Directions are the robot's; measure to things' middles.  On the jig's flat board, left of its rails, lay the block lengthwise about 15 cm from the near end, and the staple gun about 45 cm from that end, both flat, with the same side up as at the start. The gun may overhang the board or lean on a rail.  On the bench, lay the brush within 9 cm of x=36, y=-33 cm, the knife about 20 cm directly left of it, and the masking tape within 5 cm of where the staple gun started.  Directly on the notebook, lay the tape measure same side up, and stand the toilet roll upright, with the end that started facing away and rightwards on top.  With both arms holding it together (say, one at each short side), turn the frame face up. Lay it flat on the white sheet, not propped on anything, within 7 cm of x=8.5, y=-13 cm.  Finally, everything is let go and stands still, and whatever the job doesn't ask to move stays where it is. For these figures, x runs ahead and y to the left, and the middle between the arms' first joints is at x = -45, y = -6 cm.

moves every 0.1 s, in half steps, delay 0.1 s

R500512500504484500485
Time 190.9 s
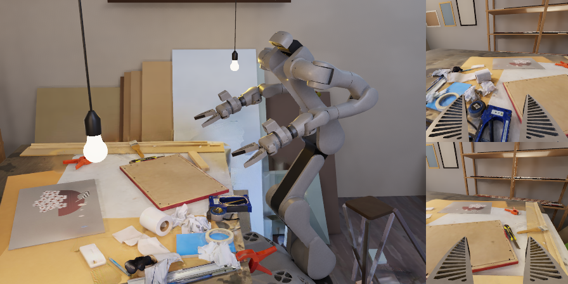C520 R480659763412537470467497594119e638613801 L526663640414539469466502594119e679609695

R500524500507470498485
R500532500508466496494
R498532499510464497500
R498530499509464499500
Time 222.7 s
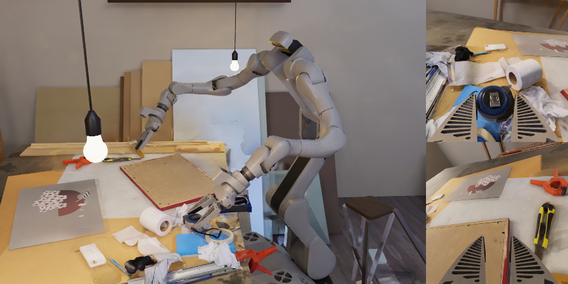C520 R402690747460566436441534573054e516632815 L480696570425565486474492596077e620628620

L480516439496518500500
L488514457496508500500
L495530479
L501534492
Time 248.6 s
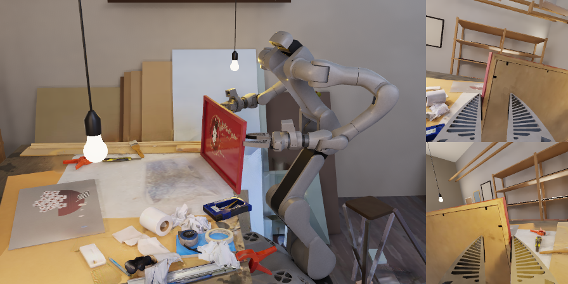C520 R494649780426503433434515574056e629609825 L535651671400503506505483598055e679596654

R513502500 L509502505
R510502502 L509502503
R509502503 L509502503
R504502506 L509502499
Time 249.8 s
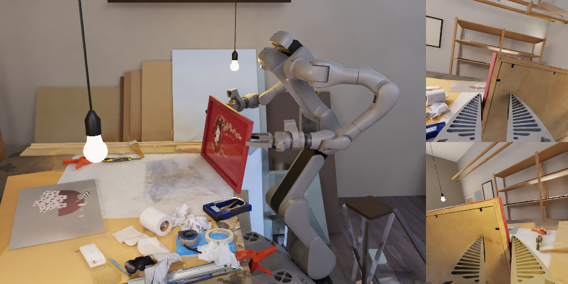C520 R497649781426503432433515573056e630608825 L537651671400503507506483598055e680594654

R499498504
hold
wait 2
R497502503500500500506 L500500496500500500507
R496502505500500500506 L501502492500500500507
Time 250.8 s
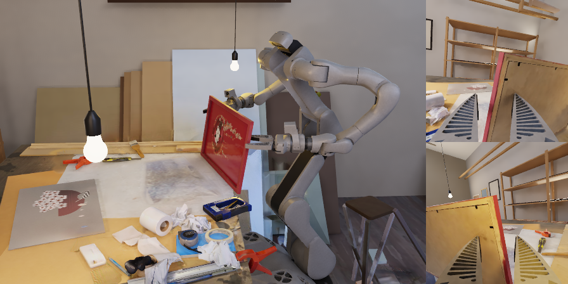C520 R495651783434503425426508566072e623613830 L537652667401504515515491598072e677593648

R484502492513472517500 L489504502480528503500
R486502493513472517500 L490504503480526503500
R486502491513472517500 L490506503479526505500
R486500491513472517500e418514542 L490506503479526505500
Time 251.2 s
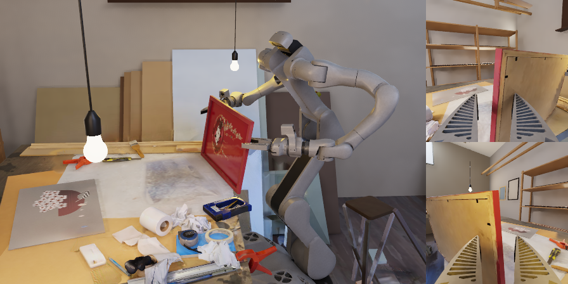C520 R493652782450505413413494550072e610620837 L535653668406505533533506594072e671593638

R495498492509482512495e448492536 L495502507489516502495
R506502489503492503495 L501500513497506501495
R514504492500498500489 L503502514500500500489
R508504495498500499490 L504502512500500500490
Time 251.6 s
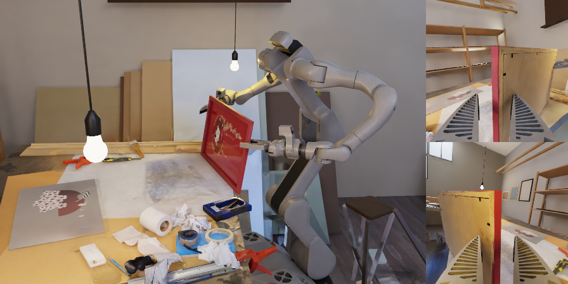C520 R492652781459506409409486540066e601620843 L534654668409506541541513590066e668593634

R509504493498500499489e498474516 L505500510500500500489
R512502491500500500489e499468521 L506502513500502500489
R515504493502500501490 L505502515500502500490
R511504493500500500495 L504502512500500500495
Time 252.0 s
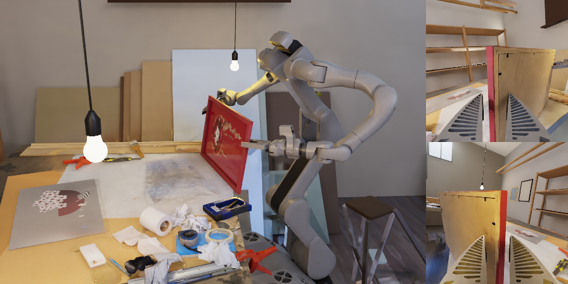C520 R493652780458506409410486541048e601617845 L535654670409506541541512590048e669593635

R508504495500498500489 L503500510500500500489
R507504494500498500489e495490507 L502500507500500500489
R506504496500500500489e497490508 L500500504499502502489
R506504496501498498495 L500500506497502501489
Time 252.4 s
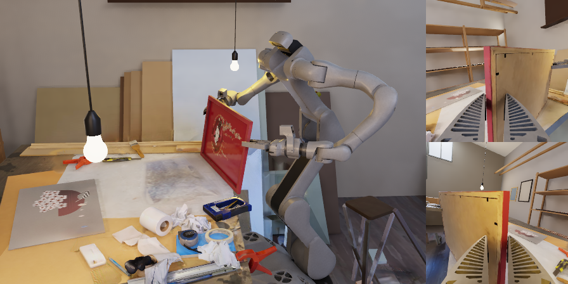C520 R494652780458505409410486541040e601616845 L535654670409506541541512590038e669593635

R506504496501498498495 L500500506498502499495
R504504495501498498495 L502502507500502500495
R504504495500500500505 L502502507500502500495
R504504495 L502500507500502500505
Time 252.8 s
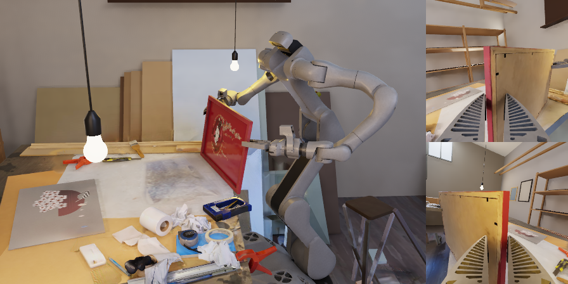C520 R494652780458505409410486541040e601615846 L535654670409506541541513590038e669593635

R506504496 L502500505
R504504495 L502500505
R504502495 L502502507
R504502495 L502502507
R504504495 L502500505
R504504495 L502500505
R504502495 L500500504
R504504495 L500500504
R504504495 L502500505
R504502495 L502500505
R504504495 L502500505
R493498489498498495500 L490496503503500499500
R484494486497498490500 L479492499508500496500
R470484478494498487500 L462482494513500494500
R460476475493498485500 L453474494515502495500
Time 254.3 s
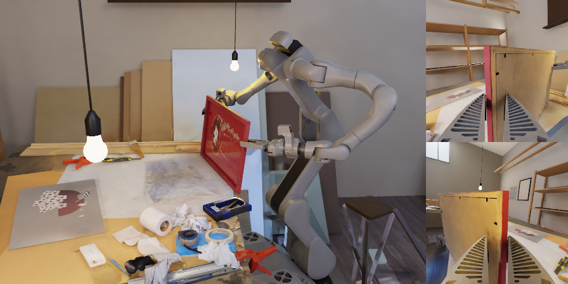C520 R491652779458506409409491541040e599614847 L532653669409507540540508591038e667593634

R449470471493500485500e459478525 L445468493517502495500
R445472469491500484500 L441468491517502494500
R443482469493498485500 L438476490515504495500
R440488467494498487500 L436486489512504496500
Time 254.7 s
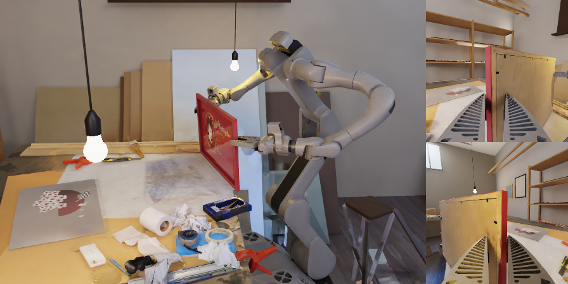C520 R480648775458506410410504543039e592612851 L521649664408507539539495592038e662592628

R438490466499498497505 L433488490
R440492467500496504500 L433490490497504503500
R442494468503496514500 L433490492486506508500
R440492467508496520500 L431490490481506512500
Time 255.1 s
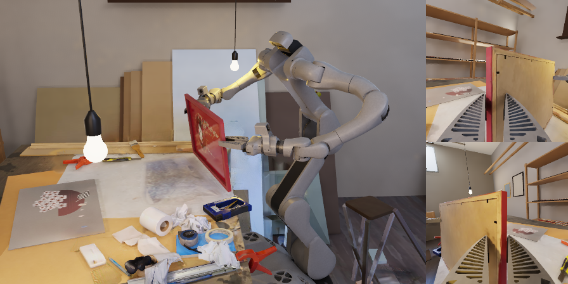C520 R466647770457506410410507543039e581614852 L508648660409507540539492592037e653595622

R440488467509496522500 L431490490479506511505
R440490467509496522500 L432486488479506511500
R440490467508496520500e440532482 L432488488483506511500
R440488465505496515500e439530480 L432490488486506508500
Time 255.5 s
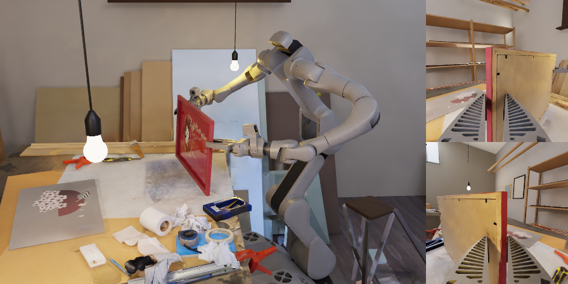C520 R453648766456506410410494543038e569619850 L494649655409508540540505591036e642599616

R438488465503496510500 L428482486491504507500e455534488
R440490465503496510500 L429482489493504506500e462542494
R440488465502494507500 L429478489495506507505
R441486463502494507500 L430476487495506507500
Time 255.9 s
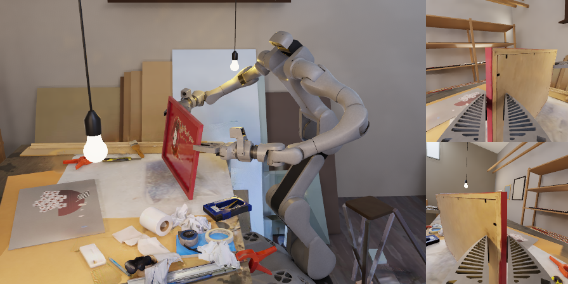C520 R438649761456506411411489544038e556625845 L479651650409508540541510591036e631606614

R441482463502496507500 L430476487495504507500
R441482463502496507500 L429476489495504507500e453544500
R445492465502496507500 L433484490496506505500
R452494468502496507500 L441490493498506506500
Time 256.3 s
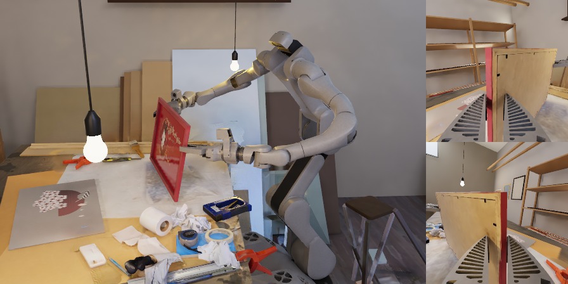C520 R427649757455507411411487544038e546629840 L467651645409508540541512590036e624612613

R467494473500496506500 L458490499498504506500
R477498477500494504500e467524462 L469492503499504504500
R482506479 L475500506
R486506480499496502505 L476502506
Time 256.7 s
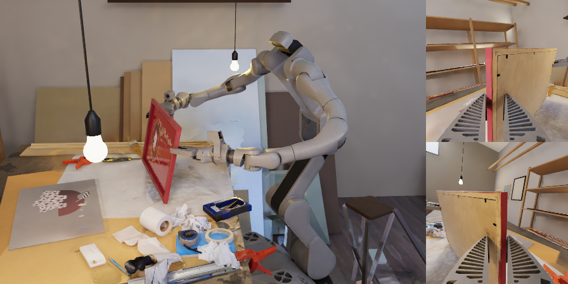C520 R419650754456506411411485543038e539634833 L459652642409507540541514590036e617618613

R490504481 L480500508
R494504481 L486498510
R501500485 L493496512
R503502486 L495498513499504502500
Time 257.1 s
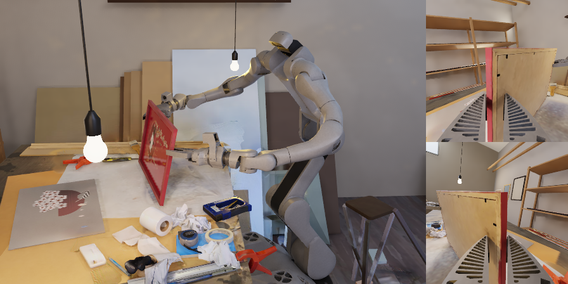C520 R415651752456506411411485543037e535636828 L455652641409507540541514590036e613620614

R503506486 L494502515
R503504486 L493502512
R503504486 L493500512
R503504486 L493500512
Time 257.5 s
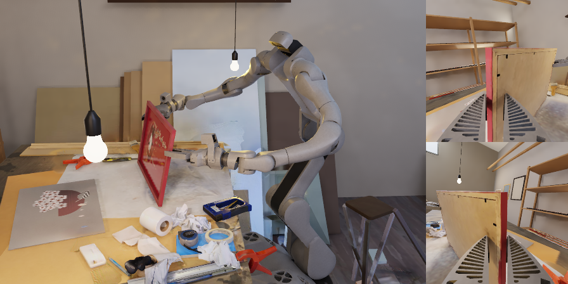C520 R414652752456506411411485543037e533636827 L454654640409507540541514590036e611621614

R503502486 L495498513
R507500486 L497498514
R509500486 L501498515
R510500489 L503498516
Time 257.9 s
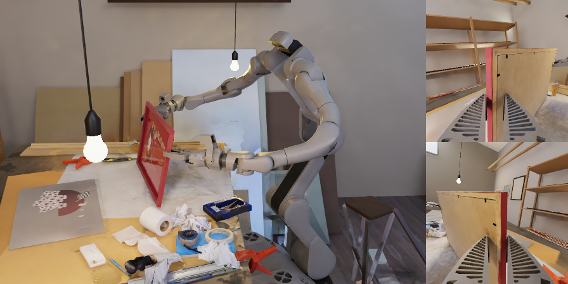C520 R412652751456506411411485543037e532637825 L453654640409507540541514590036e610622614

R510500489 L503498516
R510500489 L503496516
R510500489 L503496516
R510500489 L503498516
R512500490 L503498516
R512500490 L503496516
R510500489 L503496516
R510500489 L503498516
R512500490 L503498516
R512500490 L503496516
R524504494504496506500 L514500520493504502500
R535506498507496511500 L525502524488506504500
R548512503510496514500 L538508529485506505500
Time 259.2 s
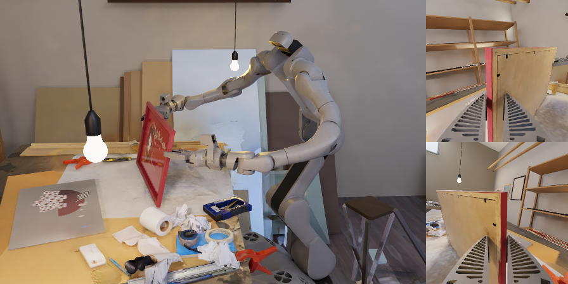C520 R414653752456506411411483543037e533637826 L454655640409508540541517590035e611621614

R554514505512496515500 L546510532483506506500
R555518507512496515500 L550512533483506506500
R555520507512494515500 L548514532483506505500
R553522507512494515500 L544516531483508505500
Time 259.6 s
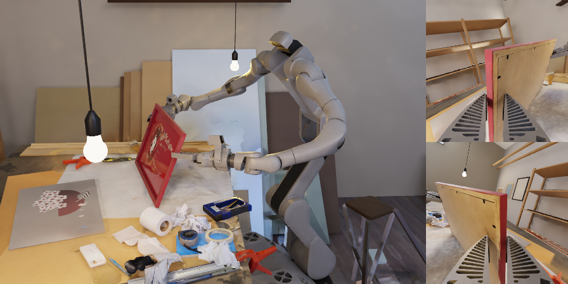C520 R421656755455508411413472541036e540635832 L462658643409510540541528587034e617619614

R549520505512494515500 L543516529483508505500
R545522504512494515500 L539516527483506506500
R544520503509496516500 L537518526485506507500
R541520504509496516500 L535516526485506505500
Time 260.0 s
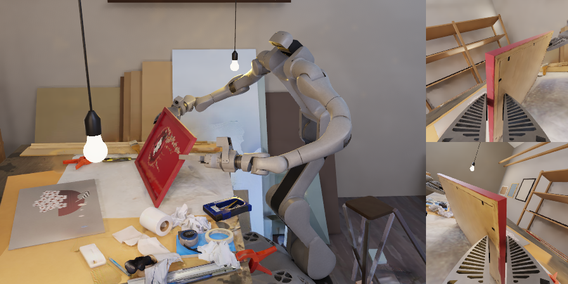C520 R429660757455511411416461537035e545634835 L469662646410512541542540581033e621616613

R541520504510494514500 L535516521483506505500
R537518505510494514500 L532516523483506506507
R532518505509496516507 L528516521485506507500
R530518505509496516500 L527514519486506508500
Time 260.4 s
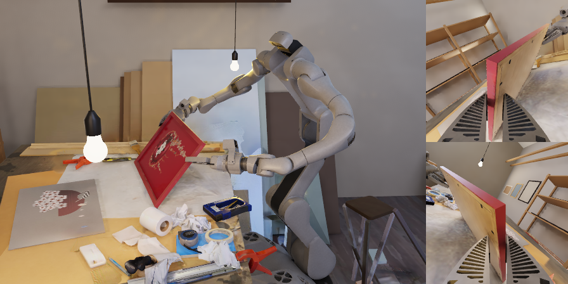C520 R435665759456513411419451533034e548634836 L475666648410514542543550575032e624615614

R530518505509496516500 L526514516485504507500
R528516504509496516500 L522514515485504507500
R526516505507496515507 L522514515485504505507
R524514505507496515500e512514490 L521514512485504505500
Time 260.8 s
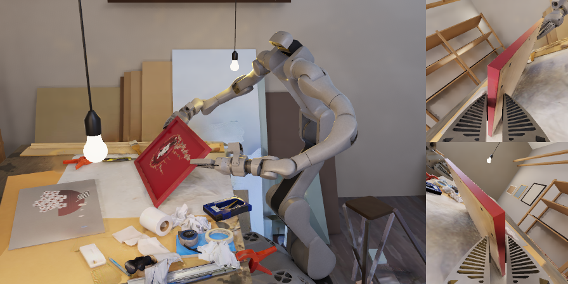C520 R441670760457515411425440526032e551636836 L480671650411516542543561567031e626615614

R521514506507498515500 L519514511486504508500
R518514504507498515507 L517514511486504508500
R519516505507498515500 L514514507485504507507
R514512503508498514500 L512512509485504505500
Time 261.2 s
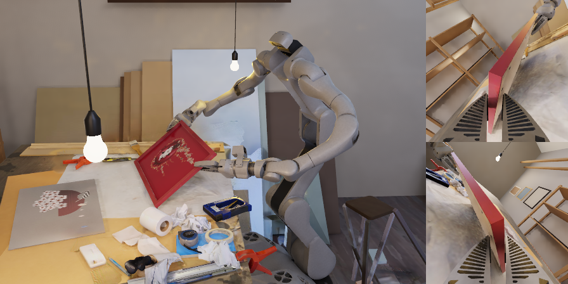C520 R444674761457517411430432521030e553637835 L484675652411517543542569559029e627615615

R512508502509500512507 L509510505484502503500
R510508502510500512500 L507510505484502503507
R511512500511500510500 L507512505484502503500
R509512499511500510507 L507512505484502503507
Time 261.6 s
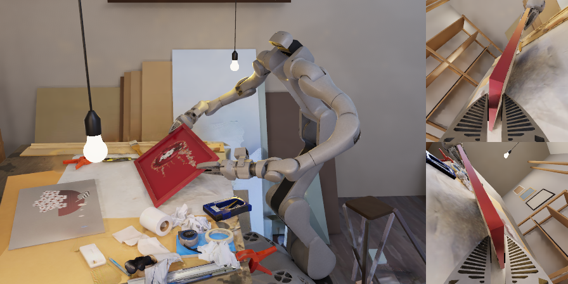C520 R447678762456521413437424514028e555638835 L486679654412521543542576549026e628614615

R509512499511500510500 L505510504484502503500
R508512501511500510507 L505512504485502501507
R508512501510500512500 L506510502484502503500
R508512503512498513507 L506510502482504504507
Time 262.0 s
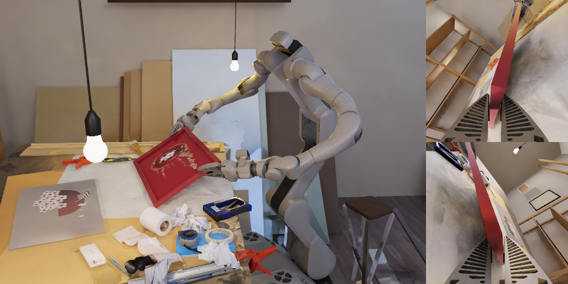C520 R448681762454524414442419508025e558638835 L487682654413525542543581540024e629612614

R509514503514498514500 L506512500480504503500
R507516505515498516507 L506514500478506502500
R509518505517496517500 L510518502478506502507
R509520503520494520500 L508518501475508504500
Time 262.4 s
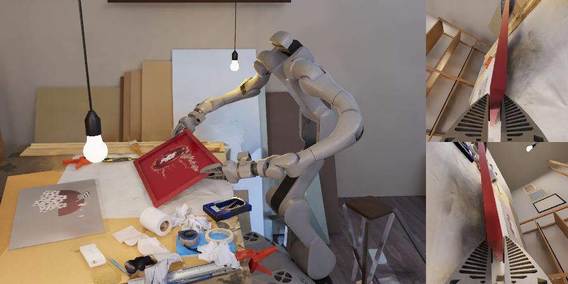C520 R450685763453530417453412495024e561639835 L490686655414531541543587524023e630610614

R509520503522494521500 L508518501473508505500
R510520502521492523500 L508518501473510505500e509500503
R513520500523490523500 L509520505473510505500e509504503
R513518500523490523500 L509520505473510505500
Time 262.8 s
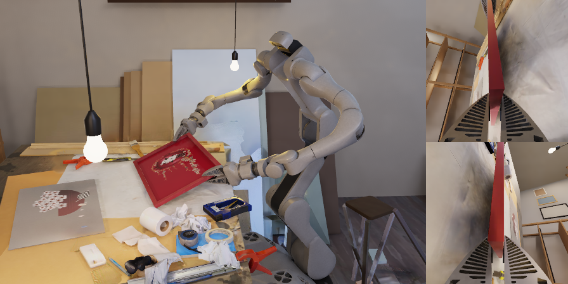C520 R451691764452537420468408477023e564639835 L492691655416537540541591503023e630609614

R515520501523488523500 L511520506473512505500
R517518500524486522500 L511518504471510502500
R515518499525486520500 L511518504471508502500
R517520500527486520500 L512520507471508502500e517504506
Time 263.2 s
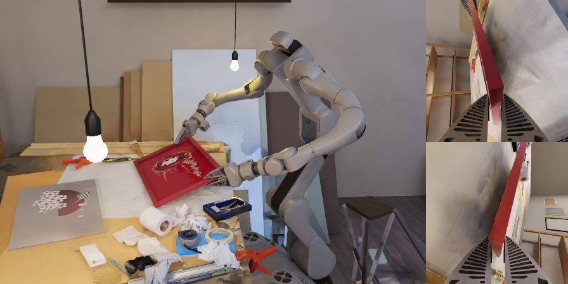C520 R453694765452542423484409461026e566639835 L493694655417542538539591484025e631607614

R519520501527484519507 L512522507472508500507e516508508
R520520499525484518500 L510522508472508500500
R520520499525482518500 L512522509470510500500
R520520499528480517507 L512520509468510501507
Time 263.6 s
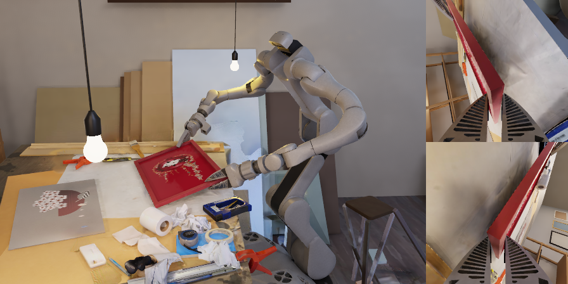C520 R455699766453550428501418443028e568638837 L495699655419549532537585463028e633607614

R520520499529480515500 L512520509468512499500
R517518500524482511500 L512518509471512498500
R516514497518484509500 L508514507475510497500e505506504
R514512497516488508500 L508512507481508499500e508514507
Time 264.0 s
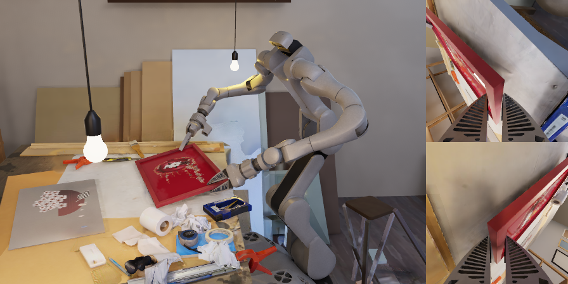C520 R457703768456559433516431429029e568635839 L497704655422556526534574442029e632605613

R513506494509492503500 L502506505489506500500
R510506495506492500500 L502504505492506499500
R510508495508492501500 L504506506488506498500
R512510496510492502500 L505508504486506497500e503510503
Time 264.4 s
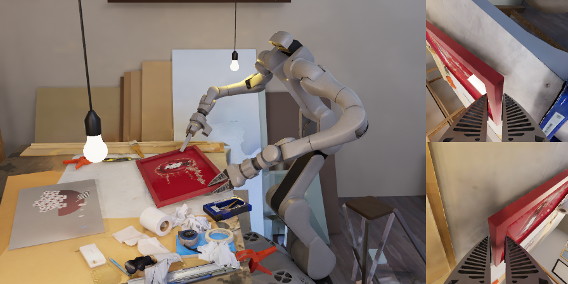C520 R458705769457563435521437425029e568633841 L498705655423560524533568435029e633607614

R511508493506492502500 L501506503492504499500e506514507
R510508495506492502500 L500504504494504500500
R510508495506494500500 L499504502492504499500
R508504495 L499502502494504498500
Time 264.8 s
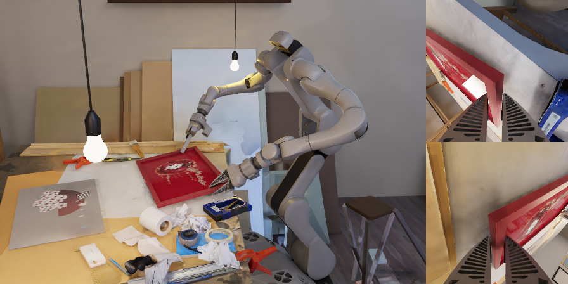C520 R458707769458566437525442422028e567632841 L499707655425562522532563429029e633608615

R509502493
R509502493 Le503506503
R509502493 Le505506504
R509502493
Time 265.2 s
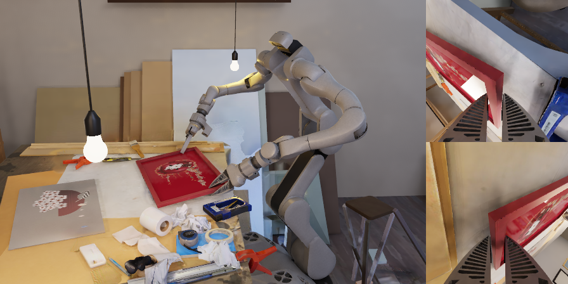C520 R458707769458567438526443422028e567632842 L499707655426563522531562428029e633608614

R509502493
R509502493
R507500492
R507500492
R509502493
R509502493
R507500494
R507500494
R507496494498498499514 L500494500499500502514
R506494496498498499510 L501490498499500502510
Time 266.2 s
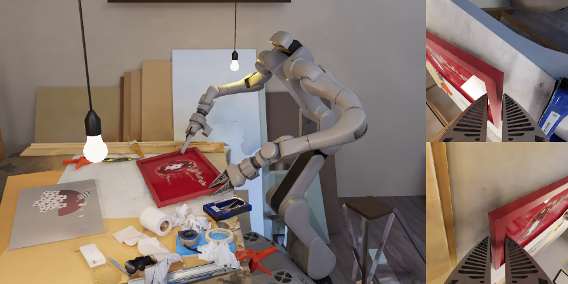C520 R458707769459566438526443422033e566632842 L499707655426563521531562428032e633608615

R502490501500498500524 L500486500500500500525
R499484502500500500519 L497482501502500501520
R495482507500500500513 L501484498502500501513
R494488515 L507490494500500500505
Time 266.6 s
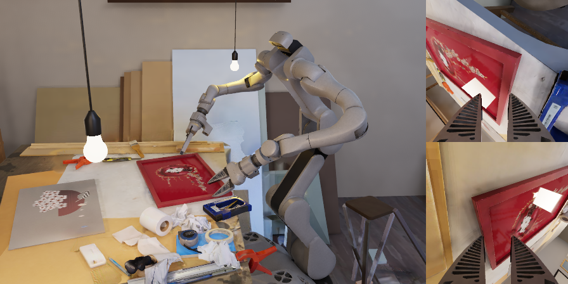C520 R459705768459566437527443423056e566631842 L499705654425563521531562428056e634607614

R493468514 L506470496e518490504
R496448511 L505450498e522484504
R498434510 L508438501
R500430511 L512436502
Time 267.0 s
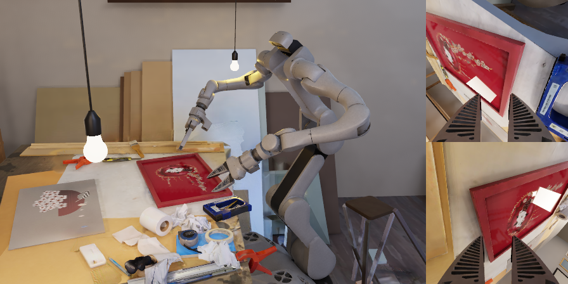C520 R458694770459566437527442423059e565629844 L498694652424562521531561427059e637603615

R501460509 L513466505
R502492505 L511498506
R498502506 L505504504
R498500506
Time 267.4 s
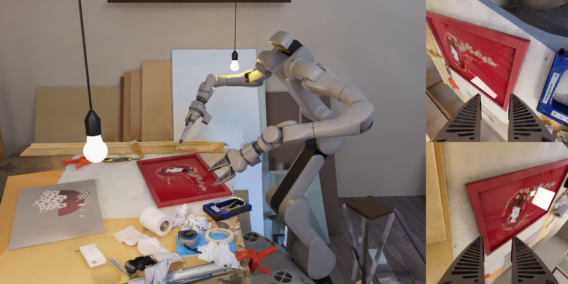C520 R458689770460566437527443423059e565627845 L500689652425563521531561427059e639601615

R499498504
R499500504
R499500502
hold
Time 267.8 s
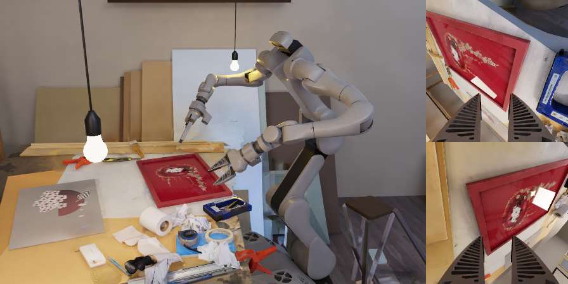C520 R458689771459566437527443422059e565627845 L500689653425563521531562428059e640602616

R497500501485526477500 L500500500536470488500
R499500502481534470500 L500500500536470488500
R495502502476544461500 L493498489545458487500
R496502500479536469500 L496500492533468491500
R495508507473548458500 L495498490543458486500
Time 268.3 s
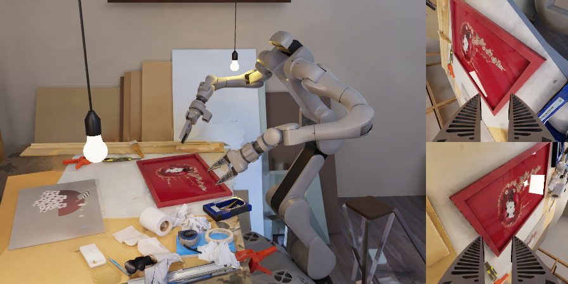C520 R458688770459566438491429430059e566629844 L500690653426564522552575459059e643607619

R499508502461568439500 L498498495570438479500
R499512508458578429500 L498488471555446484500
R502510505458576429500 L500478447529464490500
R504510501457576431500 L503476439520472492473
